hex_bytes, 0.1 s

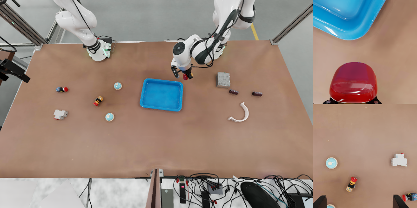R -569 427 254, -2 99 -14, -100 0 8, 88. L 246 834 525, 38 92 10, -34 4 94, 35. Camera 948, -1 94 33, 100 1 0

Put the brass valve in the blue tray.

8008008008008008000009577807967FF7F6804FFF
